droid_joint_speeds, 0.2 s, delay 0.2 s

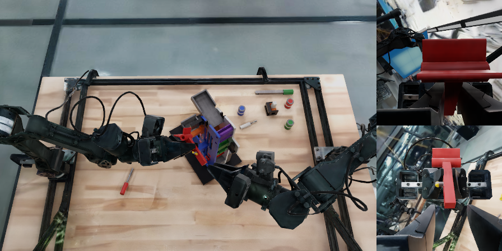R joints 35 89 79 -10 64 74, -101 -44 374, 51 85 -14, 42 -39 -82, 30. L joints -7 89 44 66 -2 -63, -49 9 374, -7 -92 38, -42 38 83, 12. Camera -310 11 1041, 43 1 -90, 0 -100 -1

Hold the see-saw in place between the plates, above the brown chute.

[-0.11, 0.07, 0.03, 0.10, -0.11, -0.07, 0.63, 0.00, 0.00, 0.00, 0.00, 0.00, 0.00, 1.00]
